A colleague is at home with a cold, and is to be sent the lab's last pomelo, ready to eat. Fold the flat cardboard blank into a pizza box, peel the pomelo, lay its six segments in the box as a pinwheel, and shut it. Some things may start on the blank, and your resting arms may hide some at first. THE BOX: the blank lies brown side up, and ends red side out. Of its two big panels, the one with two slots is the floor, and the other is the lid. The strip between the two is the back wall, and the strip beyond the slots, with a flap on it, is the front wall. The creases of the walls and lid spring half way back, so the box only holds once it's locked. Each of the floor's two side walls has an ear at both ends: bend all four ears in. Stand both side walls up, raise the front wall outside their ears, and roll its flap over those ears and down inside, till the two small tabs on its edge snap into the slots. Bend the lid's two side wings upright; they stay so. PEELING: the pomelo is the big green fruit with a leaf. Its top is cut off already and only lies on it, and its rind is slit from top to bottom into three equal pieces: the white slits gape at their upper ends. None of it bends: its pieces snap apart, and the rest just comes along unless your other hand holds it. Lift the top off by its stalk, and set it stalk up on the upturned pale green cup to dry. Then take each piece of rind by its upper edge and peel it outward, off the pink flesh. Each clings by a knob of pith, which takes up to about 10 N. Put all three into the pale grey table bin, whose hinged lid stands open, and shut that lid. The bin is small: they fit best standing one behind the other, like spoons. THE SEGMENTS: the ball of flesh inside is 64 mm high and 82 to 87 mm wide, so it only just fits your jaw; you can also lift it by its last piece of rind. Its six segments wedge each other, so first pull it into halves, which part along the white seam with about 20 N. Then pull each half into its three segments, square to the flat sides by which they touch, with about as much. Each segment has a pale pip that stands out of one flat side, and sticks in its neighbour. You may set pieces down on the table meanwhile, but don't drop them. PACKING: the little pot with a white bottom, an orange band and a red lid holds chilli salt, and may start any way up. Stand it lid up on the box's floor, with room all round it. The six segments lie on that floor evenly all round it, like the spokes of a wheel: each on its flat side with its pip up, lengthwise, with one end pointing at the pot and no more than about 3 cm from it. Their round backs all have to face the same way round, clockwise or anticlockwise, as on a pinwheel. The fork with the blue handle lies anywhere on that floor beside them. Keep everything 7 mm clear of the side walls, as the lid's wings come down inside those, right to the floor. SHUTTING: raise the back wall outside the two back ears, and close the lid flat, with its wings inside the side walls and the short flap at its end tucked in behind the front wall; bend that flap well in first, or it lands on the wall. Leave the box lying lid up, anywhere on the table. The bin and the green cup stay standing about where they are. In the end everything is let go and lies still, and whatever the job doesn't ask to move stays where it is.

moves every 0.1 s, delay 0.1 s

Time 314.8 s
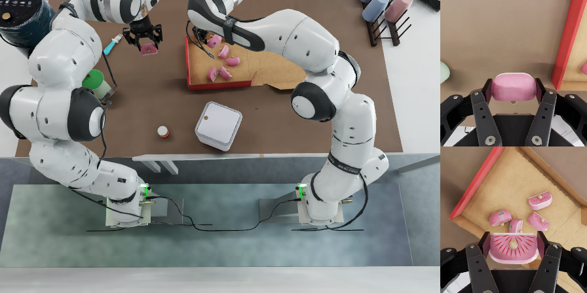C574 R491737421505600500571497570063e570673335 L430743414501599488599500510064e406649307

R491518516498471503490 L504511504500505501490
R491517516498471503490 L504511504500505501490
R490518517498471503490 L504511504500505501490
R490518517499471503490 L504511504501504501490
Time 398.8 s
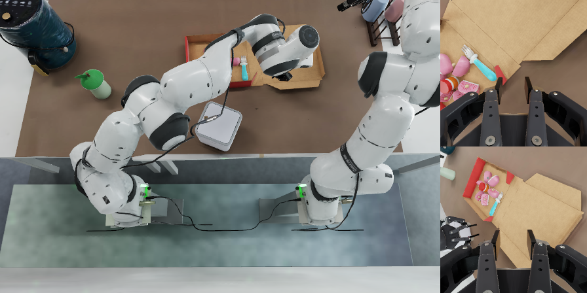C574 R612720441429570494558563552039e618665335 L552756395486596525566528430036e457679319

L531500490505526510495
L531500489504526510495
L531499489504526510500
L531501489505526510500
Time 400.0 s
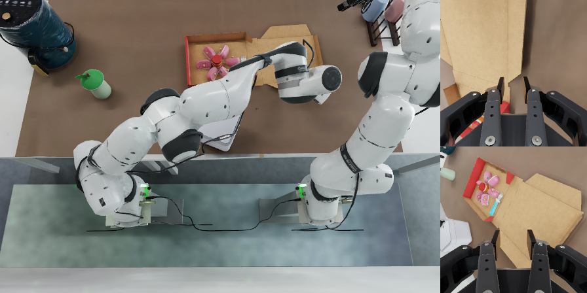C574 R612720441429570494558563552039e618665335 L571762385490590543509544411031e466688314

L504518503501503502500
L504517503
L503516503
L503516504
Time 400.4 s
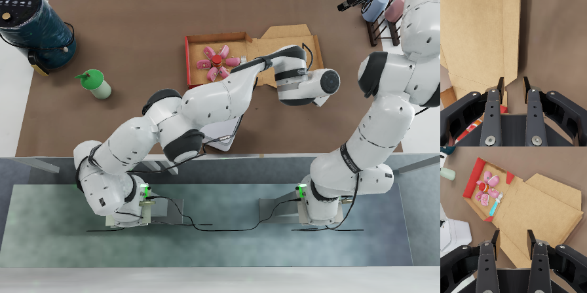C574 R612720441429570494558563552039e618665335 L571767384490590543508544411031e466689314

L502516504
L502516504
L502515504
L503512504
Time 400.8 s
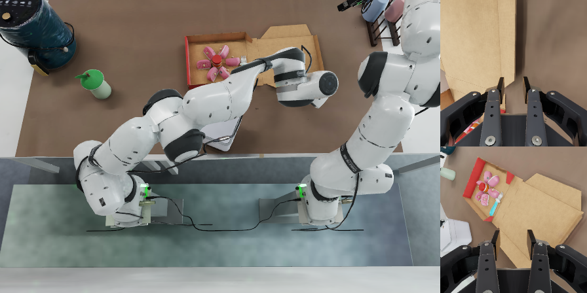C574 R612720441429570494558563551039e618665335 L571769384490590543507544410031e467690314

L503509504
L503507504
L503506504
L503506504
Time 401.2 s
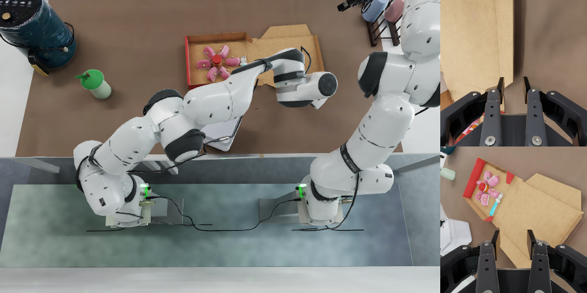C574 R612720441429570494558563551039e618665335 L571771384490590543507544410031e467690315

L503506504
L503506504
L503504503
L503501501
L503498500
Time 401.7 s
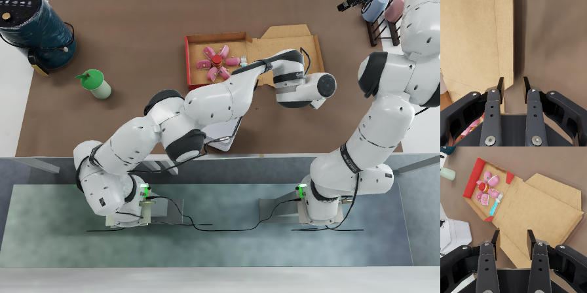C574 R612720441429570494558563551039e618665335 L571773385489589544506544411031e467691315

L503497499
L502497500
L501497500
L501498500
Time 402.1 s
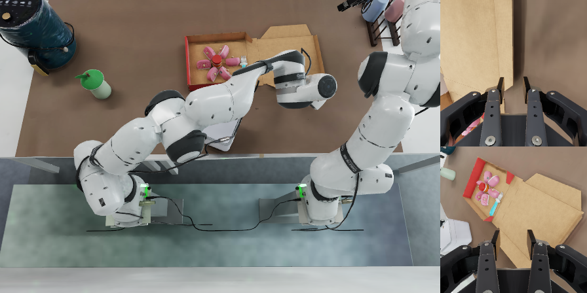C574 R612720441429570494558563551039e618665335 L571773385489589544506545411031e468692315

L501498500
L500504504
L499509507
L499515510
L499518511
L500518512
L500517512
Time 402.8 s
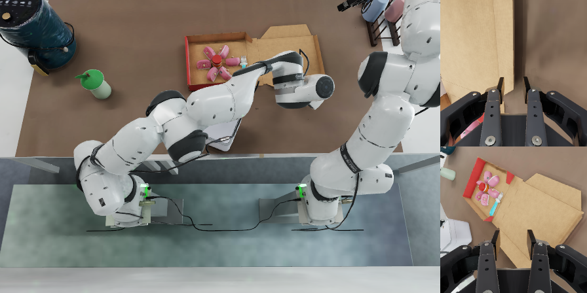C574 R612720441429570494558563551039e618665335 L571778388489589545506545411031e468694315

L500512510
L500509508
L501504506
L501500504
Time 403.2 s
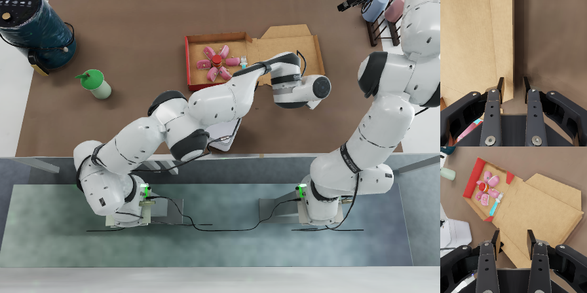C574 R612720441429570494558563551039e618665335 L570782390489589545506545411031e469696317

L501498503
L501497502
L500490511500500499469
L499482521500500499469
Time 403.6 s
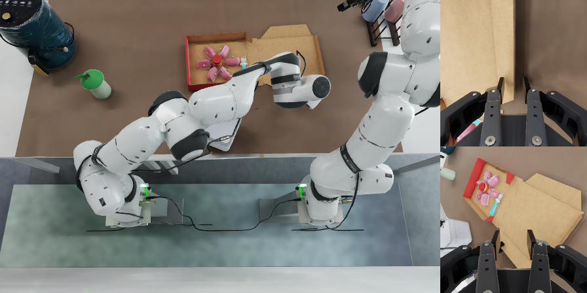C574 R612720441429570494558563551039e618665335 L571782391489589545506546411030e469697317

L499483520499500500472
L498488514499500500489
L497494509490501498493
L496497505482502496500
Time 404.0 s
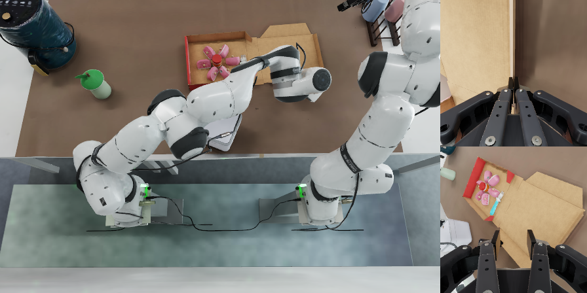C574 R612720441429570494558563551039e618665335 L571776396490588546507547412003e468697319

L495496504475502492500
L494493505471502490500
L494492506471503489497
L494492505471504488497
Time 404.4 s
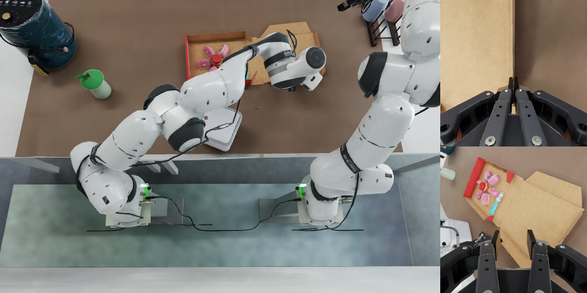C574 R612720441429570494558563551039e618665335 L570774398497596529509529405003e465697324

L495491502472505487497
L496490500472505486497
L495489499474507484497
L495488499475508482497
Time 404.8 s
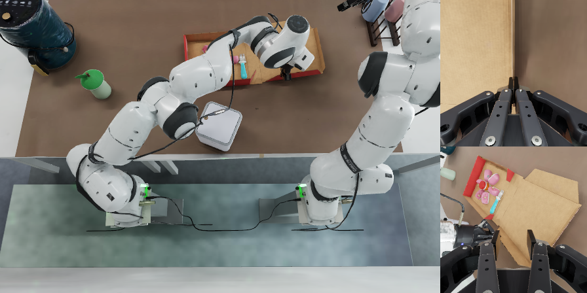C574 R612720441429570494558563551039e618665335 L567771402512599502508501400003e459698334

L494487498476508481497
L493486497477509480497
L492485495478510479497
L492485494479512478497
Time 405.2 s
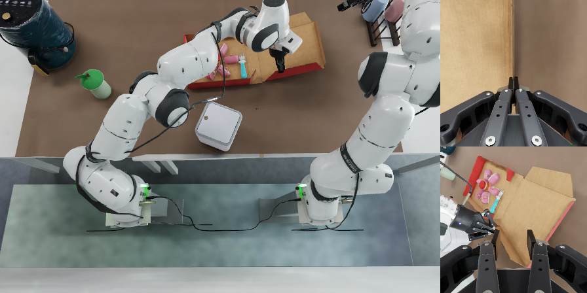C574 R612720441429570494558563551039e618665335 L565769404527595483502482402003e453699341

L491484493480513478497
L491483492481513477497
L490482492483513476497
L489480491484513474497
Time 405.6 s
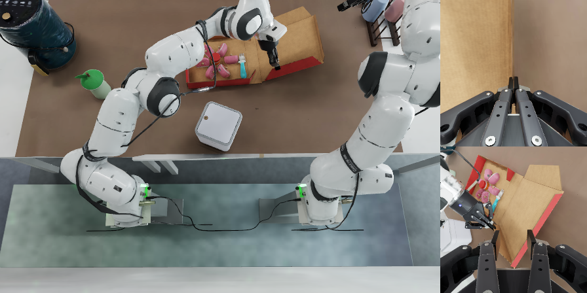C574 R612720441429570494558563551039e618665335 L561766406544582462487465407003e445702348

L493483490489510480497
L497485488493507486497
L501487486496505492497
L503488485497504495497
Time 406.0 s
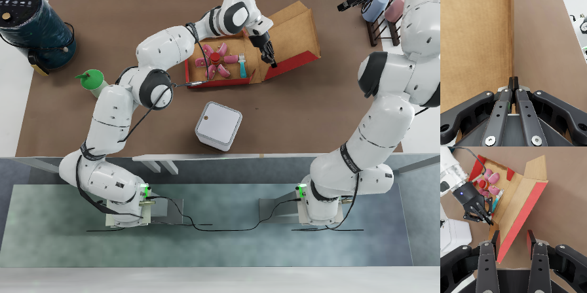C574 R612720441429570494558563551039e618665335 L558764407552572455477461411003e440703352

L502487483502500495497
L501486481507495494497
R491503510501501500500 L499485478512491494497
R481507521502501501500 L491485473514490495497
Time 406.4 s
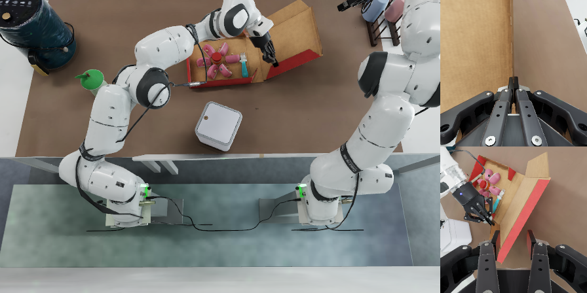C574 R612720441429570494558563552039e618665335 L561764409558572463481468407003e437697351

R473511531502502501500 L484486469515489497497
R469516537502503501500 L480487468515489498497
R468519542501504500500 L479489469515488499497
R469521544501504500500 L479490470515488499497
